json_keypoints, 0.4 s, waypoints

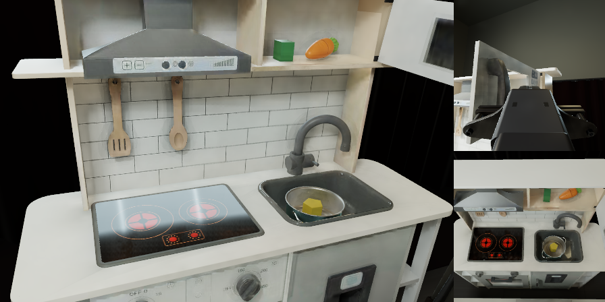R 145 -328 362, 81 31 50, 36 -93 0, 0. Camera -187 333 446, 83 -39 -39, -41 -91 4
{"arm": {"points": [47.9, -365.6, 301.8, 141.2, -318.6, 361.6, 148.4, -337.3, 361.6]}}

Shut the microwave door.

{"arm": {"points": [44.3, -283.9, 304.3, 141.0, -243.2, 363.5, 146.8, -262.3, 363.7]}}
